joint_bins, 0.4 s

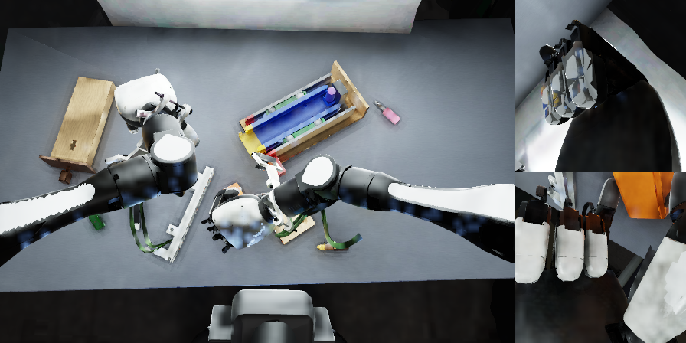R joints -34 -88 75 -109 41 -31, 333 56 21, 1 0 -100, 46 -89 1, 51, tips 38 110 71, 40 35 79, 25 72 4, 39 72 -9, 55 69 -26. L joints 18 -70 55 71 80 -36, 469 181 130, 27 -44 -85, 86 51 1, 74, tips 24 -120 73, 30 -23 76, 17 -69 6, 32 -69 -7, 46 -70 -20. Camera 155 8 867, 29 2 -96, 0 -100 -2

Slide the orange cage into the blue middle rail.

124 124 133 132 129 122 138 128 128 128 128 128 128 128 128 128 128 128 128 128 128 128 128 128 128 128 128 128 207 128 128 128 128 128 128 128 128 128 128 128 128 128 128 128
